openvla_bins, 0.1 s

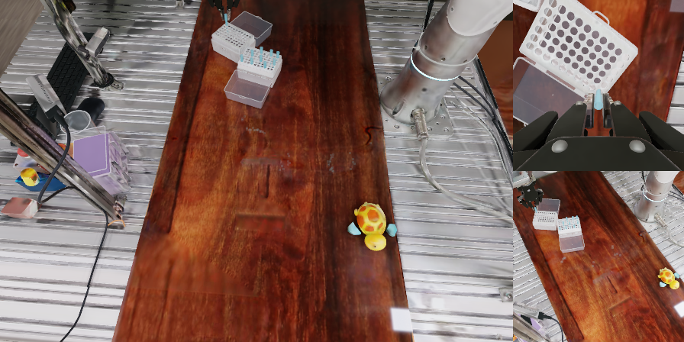R -96 -491 920, 1 45 89, -100 -2 2, 9. Camera 691, 0 -45 -89

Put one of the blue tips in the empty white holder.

128 129 130 128 128 128 0
